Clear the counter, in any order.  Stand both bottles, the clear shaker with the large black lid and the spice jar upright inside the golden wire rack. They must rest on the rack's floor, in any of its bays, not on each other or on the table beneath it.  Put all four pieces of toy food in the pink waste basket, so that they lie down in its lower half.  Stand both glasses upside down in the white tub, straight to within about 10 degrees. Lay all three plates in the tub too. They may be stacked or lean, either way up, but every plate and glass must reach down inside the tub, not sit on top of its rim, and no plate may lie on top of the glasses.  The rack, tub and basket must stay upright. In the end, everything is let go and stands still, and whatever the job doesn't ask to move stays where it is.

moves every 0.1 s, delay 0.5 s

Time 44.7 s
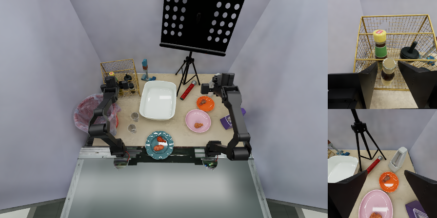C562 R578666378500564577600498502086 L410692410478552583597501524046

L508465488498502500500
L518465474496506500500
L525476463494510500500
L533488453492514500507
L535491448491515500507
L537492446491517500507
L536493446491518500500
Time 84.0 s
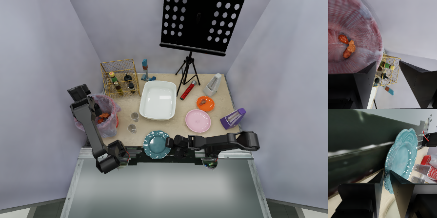C562 R511733298437577512423436509011 L388662354465562570471421554053

R472439505
R471442512501503500500
R472443519500506500500
R479446533500512501500
R485448543500516502499
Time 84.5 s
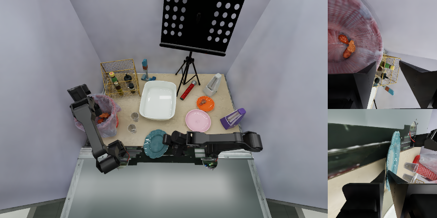C562 R507717299438578511423437509004 L388662354465562570471421554053

R491452550500519501499
R493454553500520501498
R495463557500522501498
R496471562500524501499
R498478565501525501498
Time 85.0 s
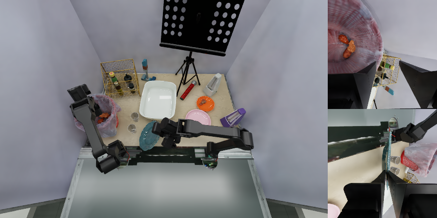C562 R494691306441579515422439516002 L388662354465562570471421554053

R500481567501525501499
R501486568501525501499
R501489567501524502499
R504500566501523502499
R506509563501523502498
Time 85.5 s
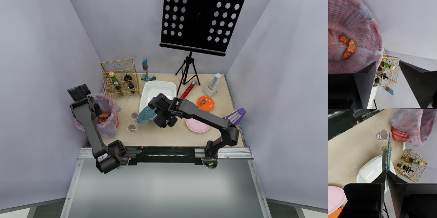C562 R491672336452580537434440546002 L388662354465562570471421554053

R507519558501522501498
R507525555502520501498
R505531540502514501499
R504533527501509502499
R502527513501505501498
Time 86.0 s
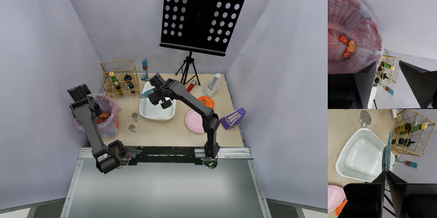C562 R492670369471579554459439568002 L388662354465562570471421554053

R500517505
R500506501
R499497501
R500494501
R500494501
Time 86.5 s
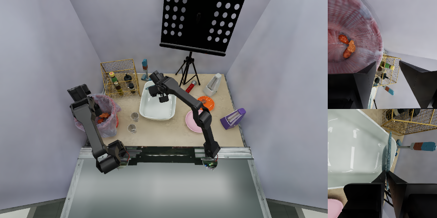C562 R495687389487579560477439576002 L388662354465562570471421554053

R500495501
R500495501
R500495501
R500497501
hold
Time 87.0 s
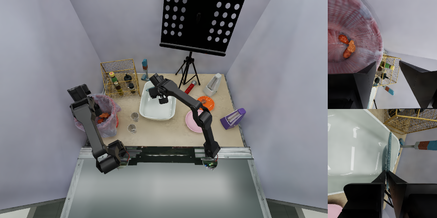C562 R495691389487579560477439576002 L388662354465562570471421554053

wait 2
R500516500
R501533500
R500539499
R500533499
R501526496497499500498
R502524493494499500499
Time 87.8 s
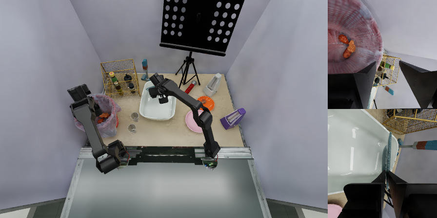C562 R495690389487578561478438575002 L388662354465562570471421554053

R503524488490500498498
R504529483486500496499
R505533481484499495499
R504536480484499496500
R504531484487500497500
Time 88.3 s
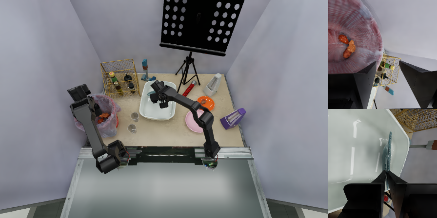C562 R495706388486580559478439576002 L388662354465562570471421554053

R503528487488500497494
R503525489490499496493
R503523491491500497492
R502519493493500498491
R501515494494500498491
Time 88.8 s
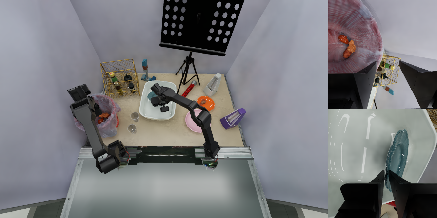C562 R497717381490590542476457587007 L388662354465562570471421554053

R502509496497500499514
R502507497498500499513
R501505497498500499511
R500503499
R501503499
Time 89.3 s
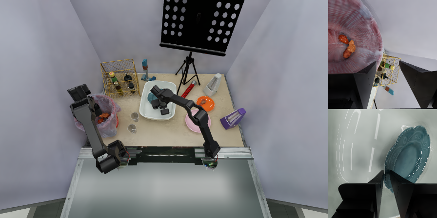C562 R498726377493595530475469592010 L388662354465562570471421554053

R501503498
R501503498
hold
hold
hold
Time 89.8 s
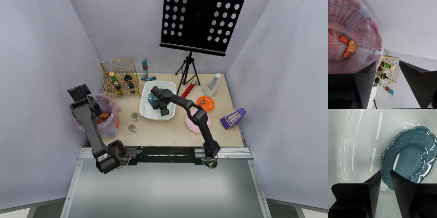C562 R498727376494596528475472592021 L388662354465562570471421554053

hold
hold
hold
R500479500 L517503504496512507494
R501461499 L533506506491524515494
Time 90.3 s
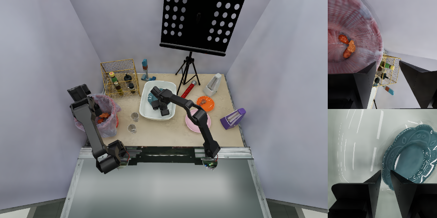C562 R498728376494596527474473593021 L388662354465562570471421554053

R506447500501501502500 L541507508489530518491
R514446499502502502500 L540507507490529519500
R529453501504507505500 L541506508492530519490
R543460501506510507500 L540507508493530519500
R554468501507513509500 L540507507494530520490
R559470500509514509500 L541508508495531520500
R561473496509514509500 L542509507496531520491
R561473494510514508500 L542510504497531520500
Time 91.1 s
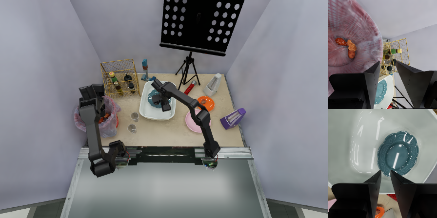C562 R500710376493596528476471593021 L403664358478565573511427568037

R560471491511514508500 L544511501498533520500
R559471490511514507500 L545514498499534520500
R560472489512515506500 L547515497500534519500
R559471488512516506500 L547515497501534519500
R559471486513516506500 L547514496503534519500
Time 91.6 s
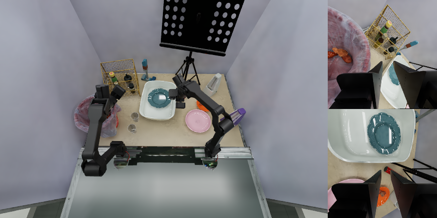C562 R529692375487589544504456590021 L428668363498568573571450548021

R558470484513515505500 L546514495504533519500
R554472483513514503500 L547514496505532519500
R551472482512514502500 L548514496505532518500
R538480487509511501500 L547514496506531518500
R526486491506507500500 L546514496507531518500
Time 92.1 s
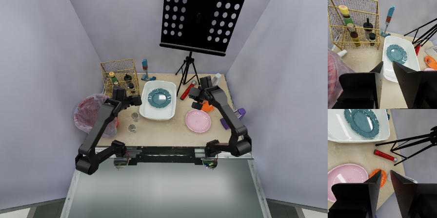C562 R559677370492576564532441574021 L452675361518571568598479496021

R511494496503503500500 L546514495509530517500
R504497498 L546513496509529516500
L547514495510529516500
L546514495510528516500
L546515491511530515500
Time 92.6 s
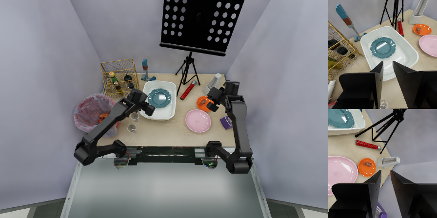C562 R582665363505563578550431552021 L474682358531574560584508447021

L544517489512530514500
L544519485512532513500
L543521482512533513500
L543520481513533513500
L543520481513533512500
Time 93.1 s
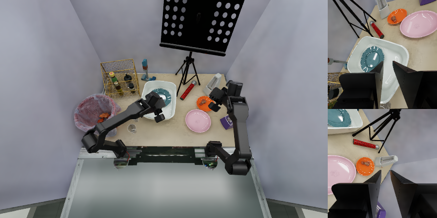C562 R585663362506561579551430550021 L499691354540575552535540415021

L543520482514532511500
L543520481514532510500
L541520482513530510500
L539518483513528509500
L530513487510521507500
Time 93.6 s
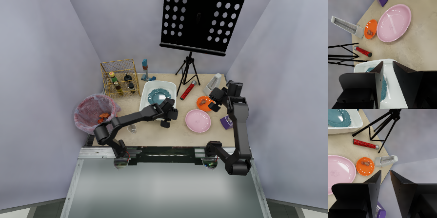C562 R585663362506561579551430549021 L520702345550576541475558423021

L520509491507514505500
L509503497503506501500
L503502499
hold
hold
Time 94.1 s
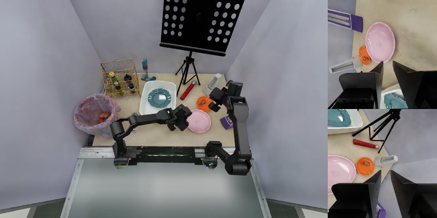C562 R585663362506561579551430549021 L539712336555578529432563461021

hold
hold
L501519500
L502540501
L507543503
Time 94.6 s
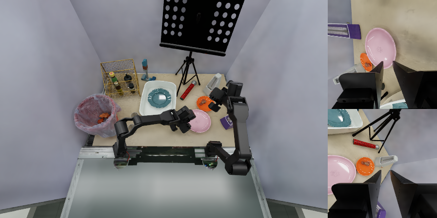C562 R585663362506561579551430549021 L542714335556578528428562470021

L512535505
L515523506
L516519507
L513511506
L510505504
L505500502
hold
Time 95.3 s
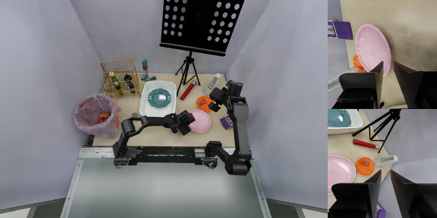C562 R585663362506561579551430549021 L545730336556578527428562470021

L500500501500500501479
L500500501500500500479
L500500500500500500493
hold
hold
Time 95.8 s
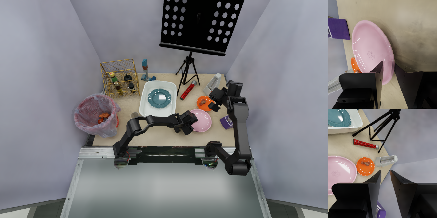C562 R585663362506561579551430549021 L550734338556578527428562470021

hold
hold
hold
hold
hold
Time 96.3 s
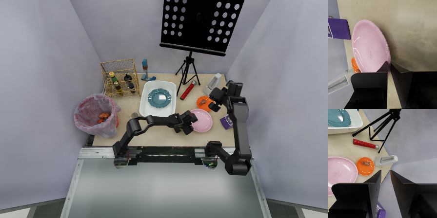C562 R585663362506561579551430549021 L550734338556578528428563470003

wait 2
L502480500
L503459502
L500447505501499500498
L494447509500497500500
L479453518499493501500
L467457526499490501500
L457464532499487501499
L451469534499485501499
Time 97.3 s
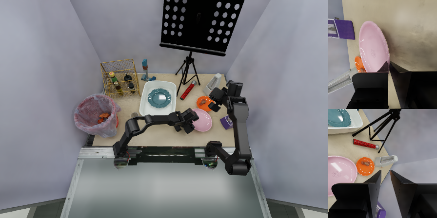C562 R585663362506561579551430549021 L550725338555579527427561470001

L447475533498485502499
L445479533498484502499
L443483532498484502499
L442483533499483502499
L441488532498483502499
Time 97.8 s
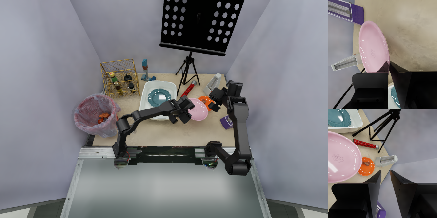C562 R585663362506561579551430549021 L537704350548581534431559458001

L441492531498483501499
L444501527498484501499
L447508524498484501499
L461519517499489501499
L475526511500493500499
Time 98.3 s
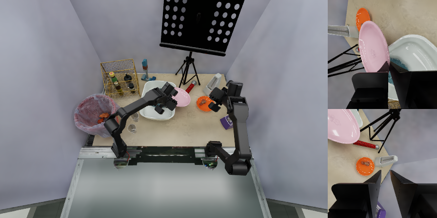C562 R585663362506561579551430549021 L509696366533584543443554438001

L490525505500497500499
L497519503
L501508501
hold
L501497501
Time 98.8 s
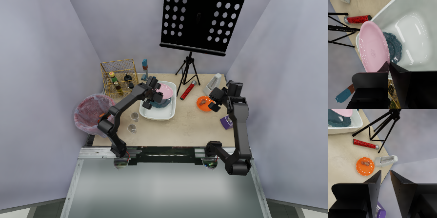C562 R585663362506561579551430549021 L484700378520586546460550423001

L500498501
L500498501
hold
hold
hold
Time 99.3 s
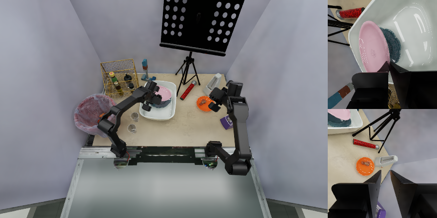C562 R585663362506561579551430549021 L482707378519587546461550423001

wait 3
L503514510
L506527521
L506530518
L503527510
L500522501495500502499
L497521496492500504499
L496520493490500505499
L495522491489500505499
L496517493490500504500
